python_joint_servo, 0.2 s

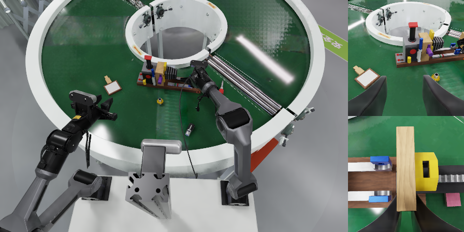R joints 25 122 -96 -20 45 41, 496 -135 77, 50 -6 -86, -11 -99 0, 12. L joints -16 41 -42 1 28 -1, 254 224 281, 89 -25 -38, -27 -96 1, 40. Camera -145 -39 921, 47 1 -88, 4 -100 1
right.servo_j([0.440, 2.126, -1.679, -0.343, 0.791, 0.722])
right.gripper.move(0.012)
left.servo_j([-0.284, 0.721, -0.727, 0.012, 0.482, -0.019])
left.gripper.move(0.040)

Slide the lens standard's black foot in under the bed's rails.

right.servo_j([0.452, 2.128, -1.670, -0.348, 0.793, 0.738])
right.gripper.move(0.000)
left.gripper.move(0.041)
